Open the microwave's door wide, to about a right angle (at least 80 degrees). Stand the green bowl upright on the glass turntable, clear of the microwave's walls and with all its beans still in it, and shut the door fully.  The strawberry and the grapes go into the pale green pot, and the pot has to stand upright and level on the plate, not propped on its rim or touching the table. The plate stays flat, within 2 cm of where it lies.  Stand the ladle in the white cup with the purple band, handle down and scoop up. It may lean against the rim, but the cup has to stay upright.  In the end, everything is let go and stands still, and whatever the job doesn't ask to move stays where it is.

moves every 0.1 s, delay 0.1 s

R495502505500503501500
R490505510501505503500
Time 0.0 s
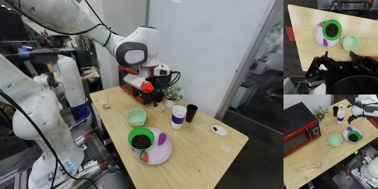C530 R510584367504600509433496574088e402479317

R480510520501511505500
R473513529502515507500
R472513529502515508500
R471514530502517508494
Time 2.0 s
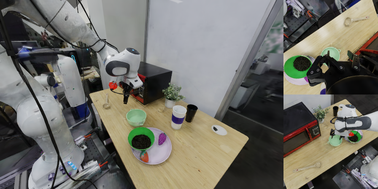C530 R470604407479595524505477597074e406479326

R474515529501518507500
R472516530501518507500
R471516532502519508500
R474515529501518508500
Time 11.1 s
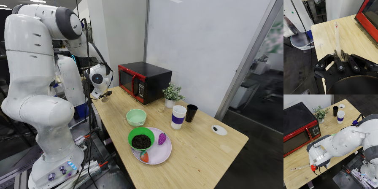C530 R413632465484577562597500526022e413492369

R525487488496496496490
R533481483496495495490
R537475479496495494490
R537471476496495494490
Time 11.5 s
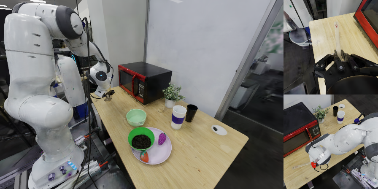C530 R421631463484580557595497531022e415491367

R535469474495495494490
R533470472495494494490
R521476477496496496490
R520478476496496497490
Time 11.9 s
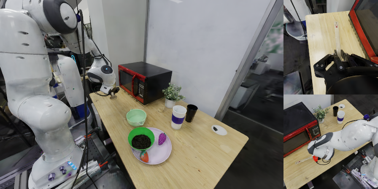C530 R433624458488584552593491536022e415486359

R522478476496494497490
R528477474495493497490
R521481478497495499490
R522480477496495500490
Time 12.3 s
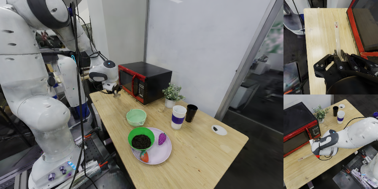C530 R442618453491587548590487542022e414483352

R523479476495495499490
R528476474494494498490
R521480478496495499490
R522480477496495499490
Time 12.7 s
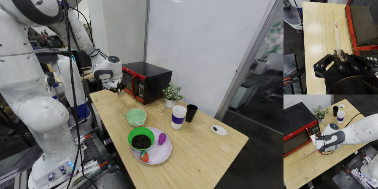C530 R452613448493590543587484547022e413482346

R523479476495494498490
R528478474494494497490
R521482478495495499490
R522480479495495499490
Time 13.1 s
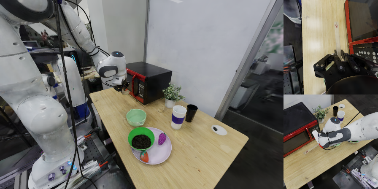C530 R461608443495592539583482552022e412480341

R525479480494494498490
R530476479494494497490
R524480484495495499490
R525479483495495499490
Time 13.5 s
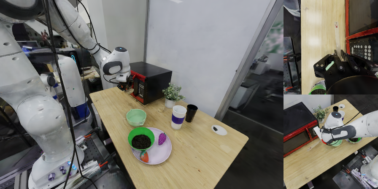C530 R470603437499594534580480557022e411480337

R527478482494494498490
R532476480494493497490
R525480484495495498490
R526480484495494498490
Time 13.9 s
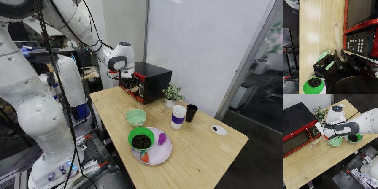C530 R479597433502595530576479562022e411479335

R528479482494493498490
R533477480493491497490
R526481483495492498490
R527480483495492498490
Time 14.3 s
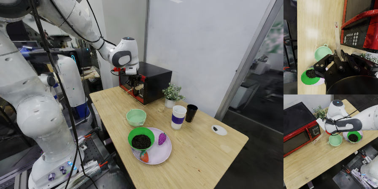C530 R488592428506597525573479565022e411479334

R529479481494491498490
R534477479493491497490
R526481483494492498490
R528481483494492498490
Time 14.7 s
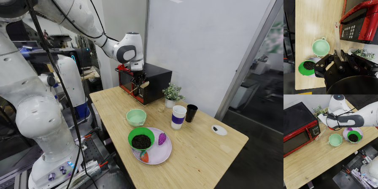C530 R497586424510597521568478570022e411479333

R529481482494491498490
R535479479493490497490
R528483483494492498490
R529483483494492498490
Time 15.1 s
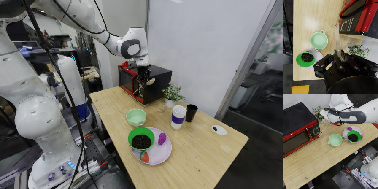C530 R506580419514597517563478574022e412479333

R531483484493491498490
R536482482492490498490
R530486485493492499490
R532486485493492499490
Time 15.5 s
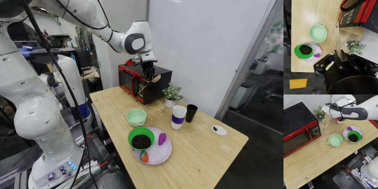C530 R515574414519597514558478579022e413479333

R534485484493491498490
R538483482492490497490
R530487485493492499490
R532487484493491499490
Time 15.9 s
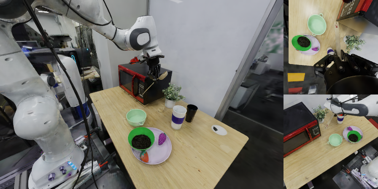C530 R525569409524597510552479582022e415479333

R535487483492491498490
R541486481491490496490
R531490485492492498490
R533492485492491498490
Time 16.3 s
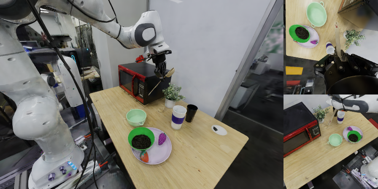C530 R534564404529596506546480586022e418480334

R536492484491490497490
R542491482490488495490
R547492480489488494490
R550493481489487493490
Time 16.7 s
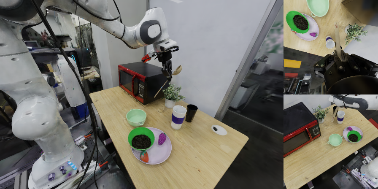C530 R544561399534594502539484591022e421481336

R552495482489487492490
R551497483489487492490
R547498485489487493490
R542499488490488494490
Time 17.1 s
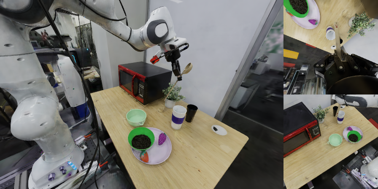C530 R557559393543590497529490595022e426482338

R536499490492490495490
R531499492493491496490
R523500494494493498490
R520500495495494498490
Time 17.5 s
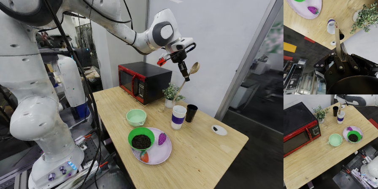C530 R566558390549587495522494597022e429483339

R518500496495494498490
R518500495495494498490
R518500495495494499490
R518500494495494499490
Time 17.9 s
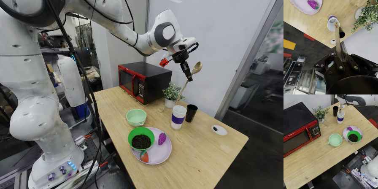C530 R569558389551586494519496598022e431484340

R518500495495495498490
R517501495495495499490
R513501497496496499490
R511501498497496500490
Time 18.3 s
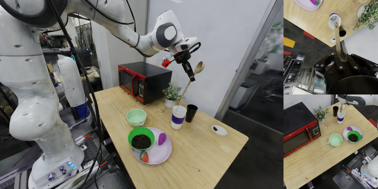C530 R571558388553585493517498599022e432484340

R510501498497496500490
R509501498497497500490
R508501498497497501490
R508502498497497501490
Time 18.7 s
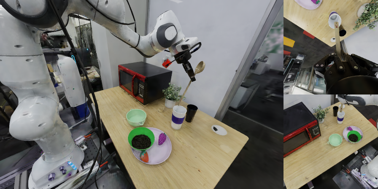C530 R572557388553584493516498599022e432484340

R507502498498497501490
R505502499
R502501501
R499500502
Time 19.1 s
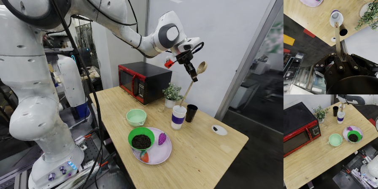C530 R574558387554584492513501599022e434485341

R498500503
R497500502
R497500501
R497500501
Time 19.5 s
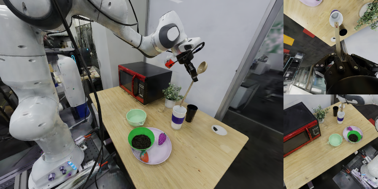C530 R575558388553584493513500599022e434485341

R497500500
R497500500
R498500500
R498500499
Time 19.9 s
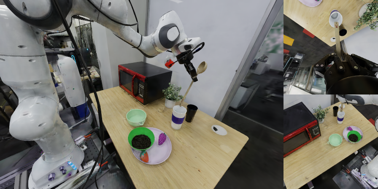C530 R574558388553584493513500599022e434485341

R498500499
R498500498
R497506498
R497513499
R495528499
R494540499
R496538500
R497542501
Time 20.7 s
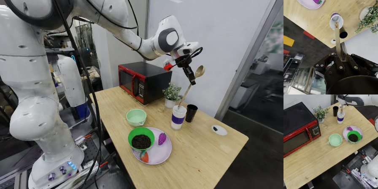C530 R572565388551586493512501599022e435486341

R497544501500501497490
R497538501500501496490
R497541501501501497490
R498542501502501498490
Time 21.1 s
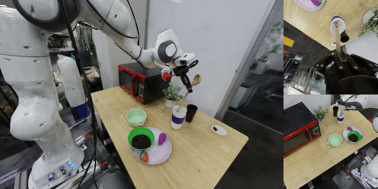C530 R571577387551586492512502599022e437487343

R500541501
R501540501502501499490
R502537502502501500490
R503534502
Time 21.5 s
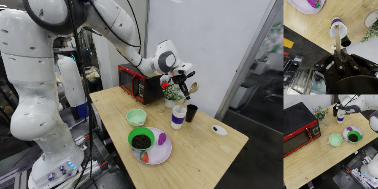C530 R570588387550586492513502599022e440489345

R503525502502501500490
R503521502
R504518502
R504516502502501499490
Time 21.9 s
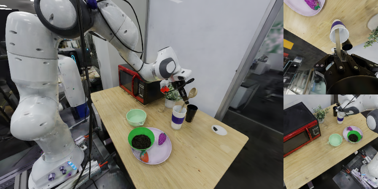C530 R570596387548587492512503599022e443491347

R504515502
R504514503503501500490
R505513503503502499490
R505513503503502499490
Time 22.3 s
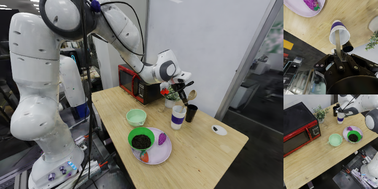C530 R570600387547588492512503599022e445492348

R506513503503501499490
R506510503503501499526
R506507502503501499526
R506504502503501499526
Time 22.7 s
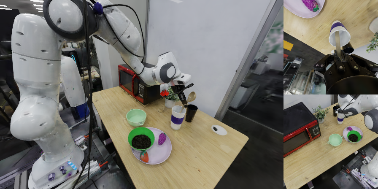C530 R570602387546588492512503599026e446493349

R506503502502501498517
R506503503502501498509
R506503503
R505503502
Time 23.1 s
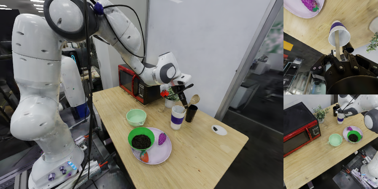C530 R571602387546588492513502599048e446493349

R504503501
R502502501
hold
hold
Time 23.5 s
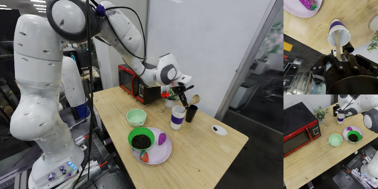C530 R572604387547588493514500599048e447494349

hold
hold
hold
hold
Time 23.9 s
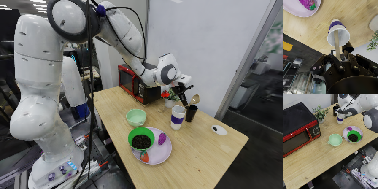C530 R572603388548588493514500599048e447494349

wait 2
R496491500
R492482500
R482464502
R471448503500499501500
R458453506499497502500
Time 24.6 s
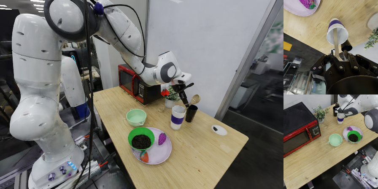C530 R572599389549587494513499599048e445493348

R446463508499495503500
R443479508498494503500
R441493508498493503500
R440502509498493503500
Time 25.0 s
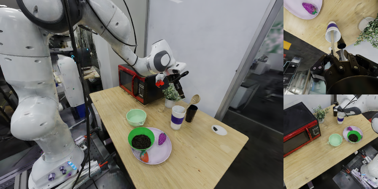C530 R562587394550587496510499600048e436487344

R440505511498493503500
R451504507499495502500
R452503508500495502500
R451503509500494501500
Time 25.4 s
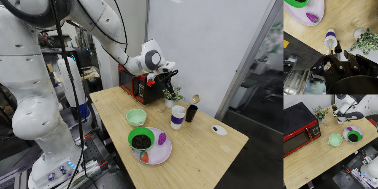C530 R549588398548587498503501600048e429484341

R447503512501493501500
R454503510501495501500
R453502510501494501500
R452502511501494501500
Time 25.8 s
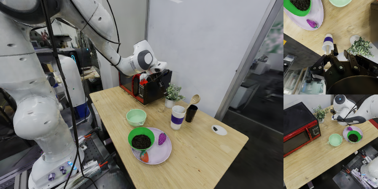C530 R538589403548588500497501600048e424482339

R448503513501493501500
R456503509501495501500
R454502509501494501500
R453502510501494501500
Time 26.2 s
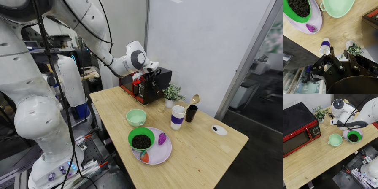C530 R527590408548588503491501600048e419480336

R449503513501493501500
R457502509501495500500
R456502510501494500500
R455503510501494500500
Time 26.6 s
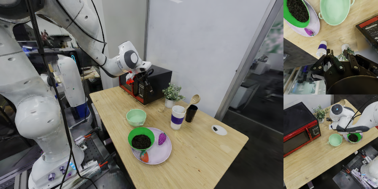C530 R516591413547588506484502599048e415480334

R450503513501493501500
R459503509501494501500
R459502512501493501500
R459502515501492501500
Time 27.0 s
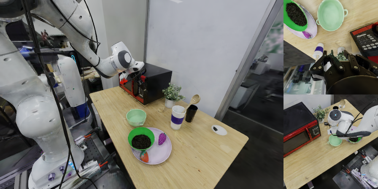C530 R505592418547588509478502597048e411479333

R455502520501490501500
R464502514501493501500
R465501516501492501500
R466501520501490501500
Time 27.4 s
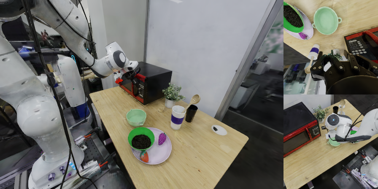C530 R495592424546588513469502595048e409479332

R462502526501487501500
R470502518501490501500
R472503521500488502500
R473503525500486502500
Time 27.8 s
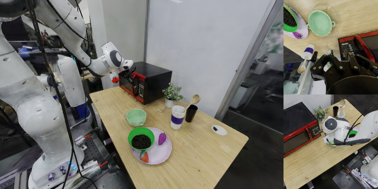C530 R487592432545587518461501592048e408479333

R471503533499483502500
R476504527499487502500
R478504531499487502500
R480504532499486502500
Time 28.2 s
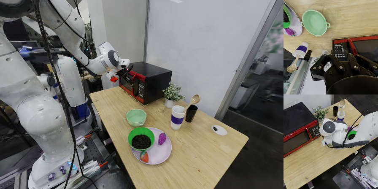C530 R480592440542587524449501586048e408479334

R481504533499486502500
R483504531499487503500
R485504527499489503500
R490503518499492502500
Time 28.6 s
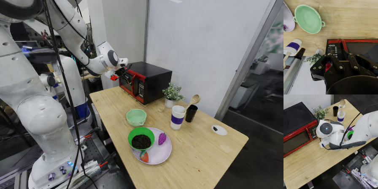C530 R475592448539588528440501580048e410479337

R492503515500493502500
R492503513500494502500
R492503513500494502500
R491503513499494502500
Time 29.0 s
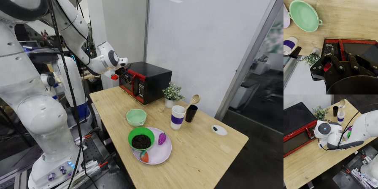C530 R473592452537588531436501576048e411480339

R491503513499494502500
R491502513499494502500
R492502512499495502500
R494502509499496502500
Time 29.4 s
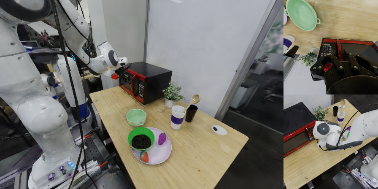C530 R471592455536588532433501574048e412480340

R495503506500497501500
R496503504499497501500
R497503503
R497502503
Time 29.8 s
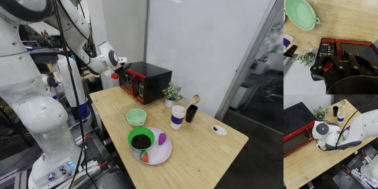C530 R470592456535588532432501573048e412480341

R497502503
R498502502
R499502501
hold
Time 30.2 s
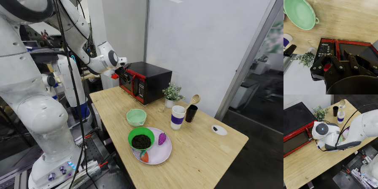C530 R470593457534588532430501572048e412480341

hold
hold
hold
hold
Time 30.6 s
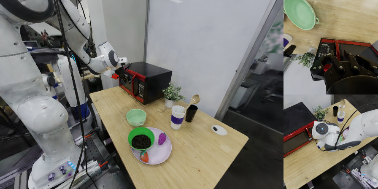C530 R470593457534588532430501571048e413481342

hold
R502502504
R504506508
R510514517
R516522526501499500500
R520526531
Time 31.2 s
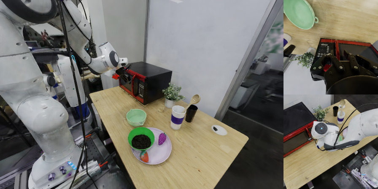C530 R471594459533589532430501571048e414481344

R523527533
R522522529
R520516524
R514508517501502500488
